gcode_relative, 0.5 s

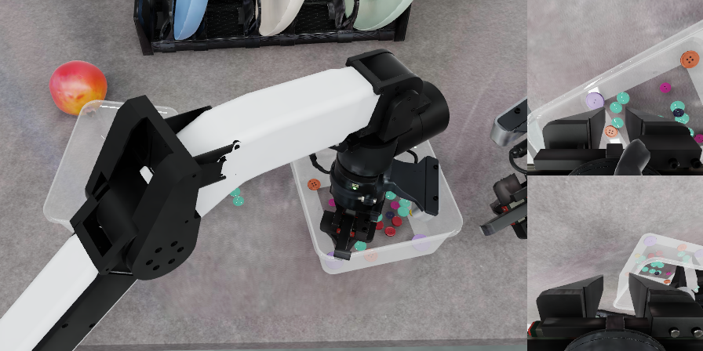R 235 -256 114, 41 23 -88, -48 88 1, 28. L 242 -89 20, -16 6 -99, 94 -30 -17, 22. Camera -116 -11 717, 54 3 -84, 0 -100 -3

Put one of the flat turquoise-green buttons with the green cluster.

T1 G91 G1 X0.0 Y0.0 Z0.0 A0.0 B0.0 C0.0 S28.5
T2 G91 G1 X0.5 Y0.3 Z-1.4 A0.1 B0.0 C0.1 S4.6
